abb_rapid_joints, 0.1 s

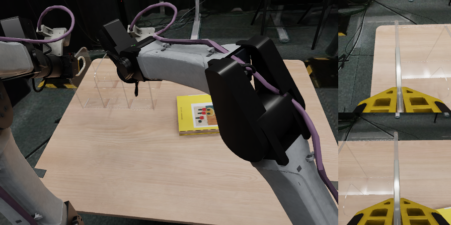R joints 49 134 115 -29 39 33, 464 149 140, 82 -1 -58, 0 -100 2, 3. L joints 26 102 67 -6 21 15, 460 384 143, 79 -2 -61, -1 -100 3, 3. Camera -70 -1 554, 65 14 -74, 12 -99 -8
T_ROB_R: MoveAbsJ [49.4,133.9,115.1,-28.8,38.8,33.0], vmax, fine, tool0;
T_ROB_R: g_MoveTo 3.0;
T_ROB_L: MoveAbsJ [25.7,101.8,66.7,-5.6,21.2,15.3], vmax, fine, tool0;
T_ROB_L: g_MoveTo 3.1;

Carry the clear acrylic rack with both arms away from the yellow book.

T_ROB_R: MoveAbsJ [49.9,135.3,112.1,-24.1,39.4,34.1], vmax, fine, tool0;
T_ROB_R: g_MoveTo 0.0;
T_ROB_L: MoveAbsJ [25.6,104.4,63.8,3.4,21.9,15.1], vmax, fine, tool0;
T_ROB_L: g_MoveTo 0.0;
